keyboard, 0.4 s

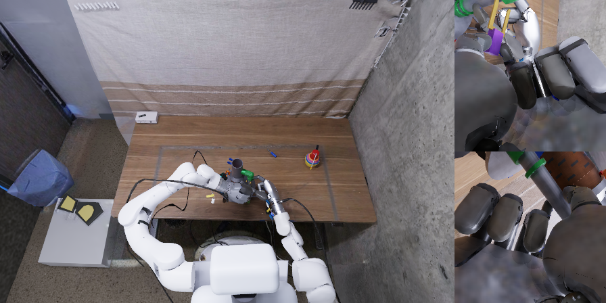R 99 1235 590, -88 27 38, -40 0 -92, 19, tips -47 -151 229, -45 -175 230, -22 -142 136, 2 -144 130, 17 -149 127. L 66 1167 519, 31 65 70, 92 -4 -38, 10, tips -68 160 211, -67 179 213, -40 150 120, -16 154 117, 1 158 112. Camera 1402, -1 84 54, 100 2 0

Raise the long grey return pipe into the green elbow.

R> r3 x19 L> x10
